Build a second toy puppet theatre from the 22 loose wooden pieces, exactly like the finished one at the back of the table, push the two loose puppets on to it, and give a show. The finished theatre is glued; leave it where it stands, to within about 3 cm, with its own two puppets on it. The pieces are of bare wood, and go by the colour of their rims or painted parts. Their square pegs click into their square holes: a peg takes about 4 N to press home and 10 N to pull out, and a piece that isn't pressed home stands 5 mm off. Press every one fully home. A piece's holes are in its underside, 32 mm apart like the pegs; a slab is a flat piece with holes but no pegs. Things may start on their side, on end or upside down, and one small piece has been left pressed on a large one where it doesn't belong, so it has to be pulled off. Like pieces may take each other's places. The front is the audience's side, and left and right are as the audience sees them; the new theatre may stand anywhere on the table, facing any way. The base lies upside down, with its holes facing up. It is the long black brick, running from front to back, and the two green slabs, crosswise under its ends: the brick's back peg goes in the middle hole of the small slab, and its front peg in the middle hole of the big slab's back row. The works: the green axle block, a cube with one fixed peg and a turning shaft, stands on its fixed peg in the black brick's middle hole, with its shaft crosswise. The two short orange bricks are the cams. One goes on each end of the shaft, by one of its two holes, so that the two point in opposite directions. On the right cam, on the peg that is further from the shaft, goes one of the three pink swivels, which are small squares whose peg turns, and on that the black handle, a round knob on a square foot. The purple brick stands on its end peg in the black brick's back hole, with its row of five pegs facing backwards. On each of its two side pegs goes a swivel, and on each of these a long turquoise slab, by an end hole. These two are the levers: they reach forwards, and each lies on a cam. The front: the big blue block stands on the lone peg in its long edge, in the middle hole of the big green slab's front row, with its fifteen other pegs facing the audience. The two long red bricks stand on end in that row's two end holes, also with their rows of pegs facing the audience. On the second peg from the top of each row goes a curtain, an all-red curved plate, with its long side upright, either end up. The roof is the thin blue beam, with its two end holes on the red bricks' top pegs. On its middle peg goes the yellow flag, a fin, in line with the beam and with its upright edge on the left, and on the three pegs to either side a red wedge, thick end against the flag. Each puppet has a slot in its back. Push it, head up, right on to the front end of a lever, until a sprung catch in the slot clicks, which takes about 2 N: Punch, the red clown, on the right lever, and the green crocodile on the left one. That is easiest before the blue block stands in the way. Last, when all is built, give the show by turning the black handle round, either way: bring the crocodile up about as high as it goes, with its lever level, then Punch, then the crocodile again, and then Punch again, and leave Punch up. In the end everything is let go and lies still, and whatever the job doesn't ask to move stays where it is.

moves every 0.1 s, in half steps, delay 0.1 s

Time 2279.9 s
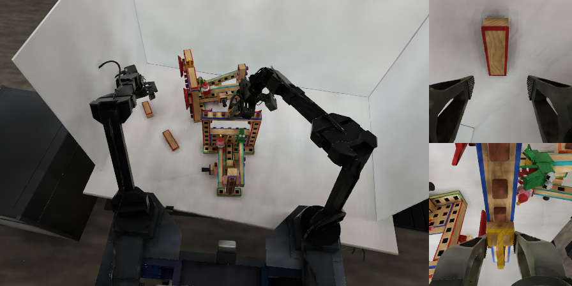C560 R514690391451587501503501600030 L417733439492596528408504460061

R499518496 L436488499504486501500
R500516498 L440488498504488501500
R499518496 L438486498504486501500
R500518498 L444488499503488503500
R499518496 L450496495500490502500
R500516498 L454494496500490502500
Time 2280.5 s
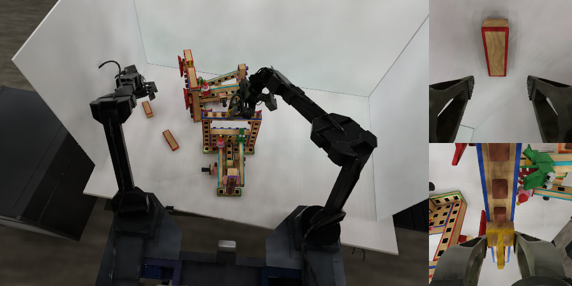C560 R514690391451587501503501600030 L417733438492596527408504460061

R501518498 L460498497500490502500
R499518496 L465496498502492501500
R500518498 L467498498502492501500
R499518494 L471496501502494501500
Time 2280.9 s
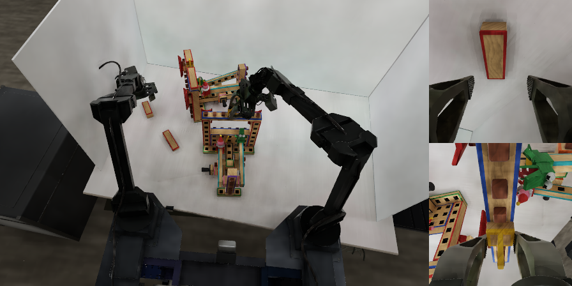C560 R514690391451587501503501600030 L417734438492596526408503460061

R499518496 L472498496
R499518496 L475496498500494502500
R500516498 L480496501
R499516496 L484498500500498502500
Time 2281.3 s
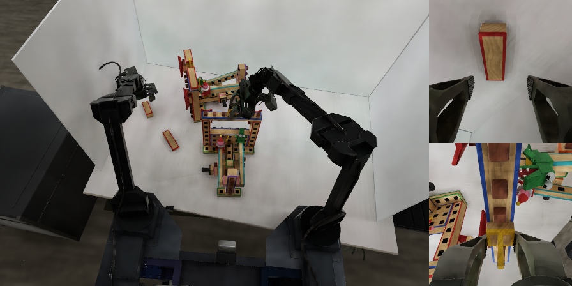C560 R514690391451587501503501600030 L417735437491596526409503459061

R501518496 L488496501
R500518498 L490494502
R500518498 L494496501500500502500
R501518498 L496500501
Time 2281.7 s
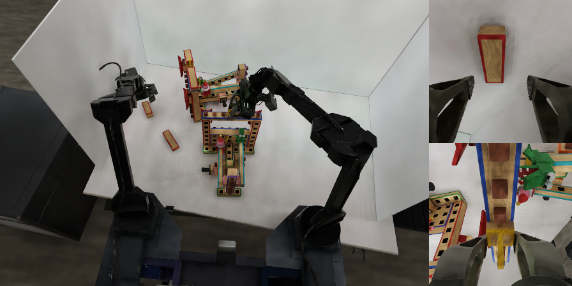C560 R514690391451587501503501600030 L417735437491596525409502459061

R499518496 L497496503
R499518496 L497494503
R501518496 L491492504
R499518496 L489494505
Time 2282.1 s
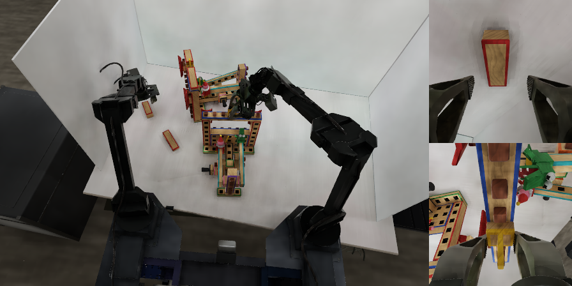C560 R514690391451587501503501600030 L418736437491597524408502460061

R499518494 L486492503
R499518494 L486492503
R499516496 L487492505
R500516498 L487490505
R500516498 L484492504
R501518498 L487488507
R500516498 L484490504
R497516497 L486492503
R499518496 L486490503
R499518496 L487490505
R499516496 L486492503
R499516496 L486490503
R499518496 L487490505
R499518496 L486492503
R500516498 L487490505
R499516496 L487492505
R499516496 L484492504
R499516496 L485488506
R499518496 L485488506
R499518496 L487490505
R499516496 L487492505
R501518496 L487490505
R500518498 L486490503
R501518496 L489500507502500500500
R499518496 L492508510
R497516497 L493512512
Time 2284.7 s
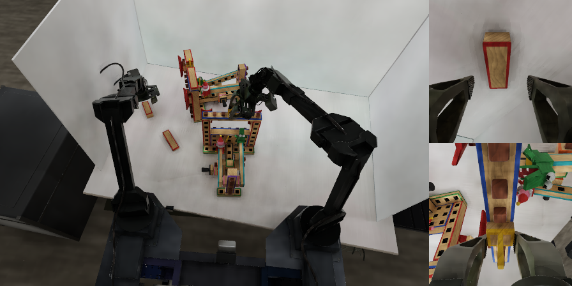C560 R514690391451587501503501600030 L419738436492597523408502460061

R499518496 L494506518
R501518496 L492496518
R499518496 L488494519
R499518496 L484496520
